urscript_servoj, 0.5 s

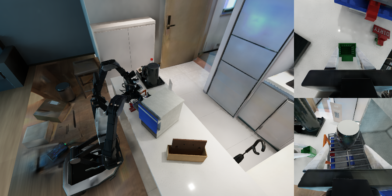R joints 53 121 -79 -13 -38 17, 403 21 199, 88 19 -43, 21 -98 1, 101. L joints -2 115 -60 5 -34 46, 394 241 76, 36 -57 -74, -82 -57 4, 48. Camera 87 -825 1055, 27 66 -70, 93 -38 0
servoj([0.9242, 2.1099, -1.3809, -0.2351, -0.6579, 0.2984]) # right
rq_move(1) # right
servoj([-0.0370, 2.0130, -1.0433, 0.0833, -0.5921, 0.7957]) # left
rq_move(134) # left

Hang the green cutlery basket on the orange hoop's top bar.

servoj([1.0117, 1.8759, -1.0032, -0.5258, -0.5883, 0.1673]) # right
rq_move(0) # right
servoj([-0.1461, 1.8885, -1.2108, 0.3526, -0.5586, 0.7765]) # left
rq_move(248) # left
